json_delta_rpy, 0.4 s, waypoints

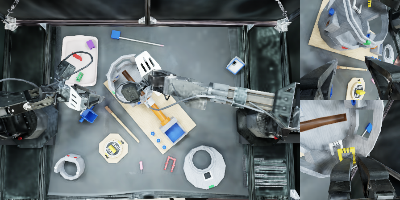R 194 18 161, 43 35 -83, 68 48 56, 3. L 93 178 150, 16 -73 -67, -42 -67 62, 53. Camera 7 6 846, 10 -2 -99, 0 -100 2

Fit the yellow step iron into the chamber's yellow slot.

{"right": {"position": {"x": 2.5, "y": 4.1, "z": -3.3}, "rotation": {"roll": -6.8, "pitch": 8.5, "yaw": -1.0}, "grip": 0.00}, "left": {"position": {"x": 0.0, "y": -0.1, "z": 0.1}, "rotation": {"roll": -0.1, "pitch": 0.1, "yaw": 0.1}, "grip": 0.85}}
